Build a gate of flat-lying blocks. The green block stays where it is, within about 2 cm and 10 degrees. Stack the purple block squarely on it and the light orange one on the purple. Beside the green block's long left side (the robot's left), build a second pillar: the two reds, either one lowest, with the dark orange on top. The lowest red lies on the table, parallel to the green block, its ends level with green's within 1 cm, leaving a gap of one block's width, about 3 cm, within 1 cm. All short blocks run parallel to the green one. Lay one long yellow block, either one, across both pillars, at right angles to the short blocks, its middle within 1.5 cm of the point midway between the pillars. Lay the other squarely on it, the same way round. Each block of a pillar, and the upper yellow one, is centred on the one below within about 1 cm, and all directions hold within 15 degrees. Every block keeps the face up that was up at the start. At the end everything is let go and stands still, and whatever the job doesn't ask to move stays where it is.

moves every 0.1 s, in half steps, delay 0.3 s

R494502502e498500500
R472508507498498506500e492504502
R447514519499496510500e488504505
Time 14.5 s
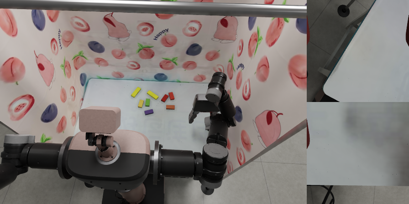C558 R567766382501600501600499495105e586712357 L339715375508582557583463542105e375640275

R425520528499494514500e482506509
R412524537499492516500e476508509
R398526549501492518500e473508511
R391530560505492518500e471508512
R390536570507492518500e467510512
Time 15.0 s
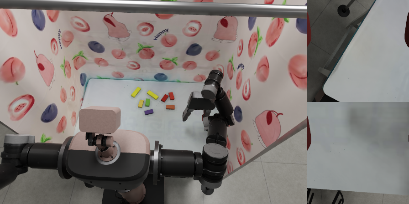C558 R555769388492600501600508498105e584713358 L339715375508582557583463542104e375640275

R390540580511490515500e463510512
R393542590515488513500e461508512
R399542598519488509500e459506512
R413544601522488505500e456506510
R419544604524484503500e456508508
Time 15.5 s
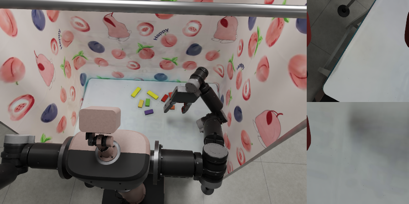C558 R526778408476597507597523507105e575714361 L339715375508582557583463542104e375640275

R429538604528482499500e456504508
R437534597530482494500e460504506
R443528589530480492500e460504506
R448522579528480493500e462504504
R454514569526480493500e466502502
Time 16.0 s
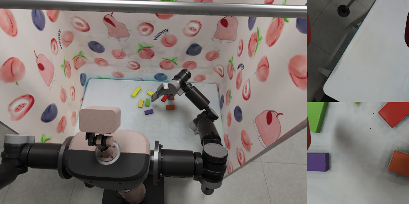C558 R506788439472592527594521526106e565715364 L339715375508582557583463542104e375640275

R459510556522482491500e470500502
R464506542518484493500e472500501
R469504526514486495500e482502499
R479500513508492498500e488500501
R488502501e492500500
